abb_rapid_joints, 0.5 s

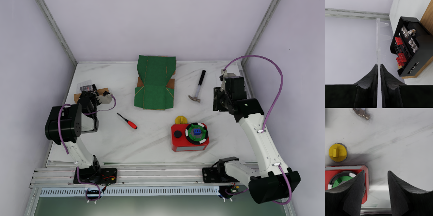R joints 10 60 64 -50 7 7, 270 -275 234, 69 0 -72, 1 -100 1, 40. L joints 7 103 26 68 -5 79, 423 407 122, 97 20 -14, -10 -20 -98, 5. Camera -184 -6 960, 51 -1 -86, -1 -100 0
T_ROB_R: MoveAbsJ [9.8,60.0,64.1,-50.5,6.9,6.6], vmax, fine, tool0;
T_ROB_R: g_MoveTo 39.7;
T_ROB_L: MoveAbsJ [6.7,103.0,26.5,68.3,-4.8,79.4], vmax, fine, tool0;
T_ROB_L: g_MoveTo 5.2;

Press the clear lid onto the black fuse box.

T_ROB_R: g_MoveTo 40.3;
T_ROB_L: MoveAbsJ [6.7,105.5,26.1,71.1,-4.6,79.4], vmax, fine, tool0;
T_ROB_L: g_MoveTo 0.0;
